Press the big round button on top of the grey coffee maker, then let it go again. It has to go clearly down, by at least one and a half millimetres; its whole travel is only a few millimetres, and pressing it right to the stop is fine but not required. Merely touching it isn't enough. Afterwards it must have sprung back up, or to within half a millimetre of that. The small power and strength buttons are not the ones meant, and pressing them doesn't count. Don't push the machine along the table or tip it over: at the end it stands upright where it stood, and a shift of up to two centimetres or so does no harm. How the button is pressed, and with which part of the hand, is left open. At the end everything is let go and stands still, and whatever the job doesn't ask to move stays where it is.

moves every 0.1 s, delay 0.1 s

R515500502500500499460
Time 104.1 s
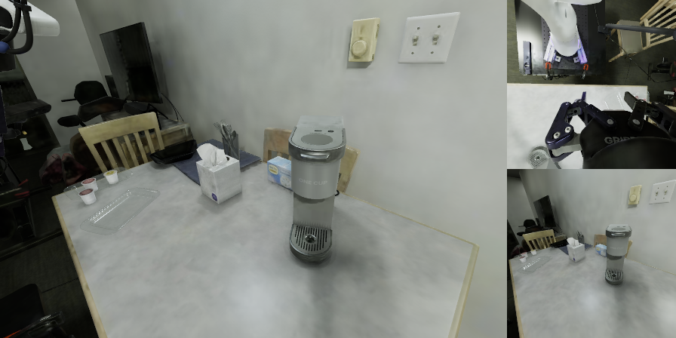C528 R399533328463593495430477568088e354459235

R530500505501500497460
R544500507501500496460
R542500506501500496460
R546500507500499496460
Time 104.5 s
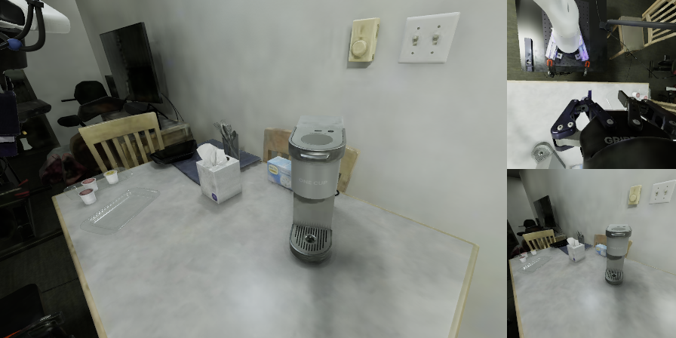C528 R407534329466594496431477569055e356457237

R549500508500499496460
R553499508500498495460
R545499507500499496465
R546499507500499496475
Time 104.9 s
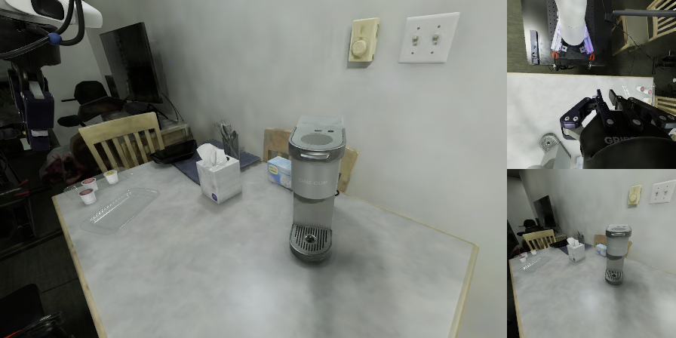C528 R419534331469595497430479569015e360455243

R548499507500498495486
R553499507501498494495
R545499506500498495500
R546499506500499496500
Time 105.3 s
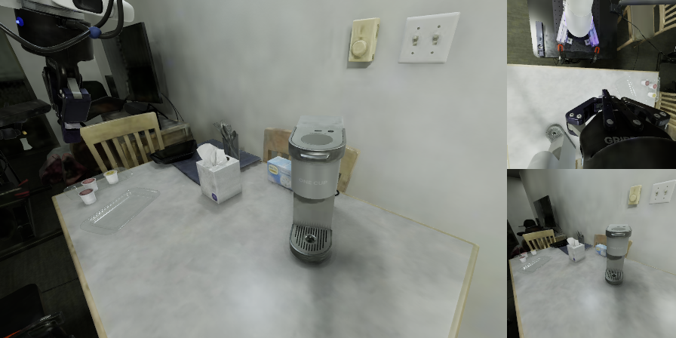C528 R431534333472596498430481569000e365453249

R548499507500499495500
R554499507500499494500
R545499505500498495500
R546500505500498495500
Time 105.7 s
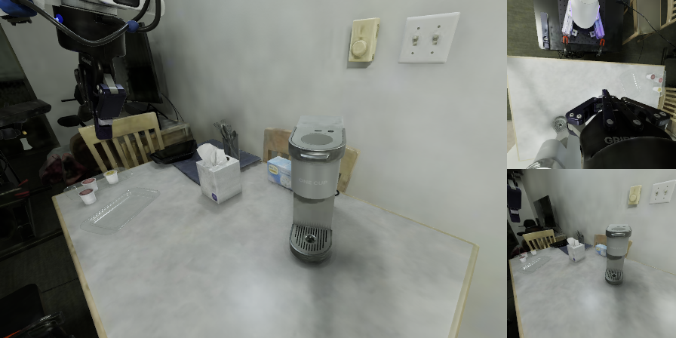C528 R443534335476597499429483569000e371452255

R549500506500498495500
R554499507500498495500
R545499505500499496500
R547500506500499495500
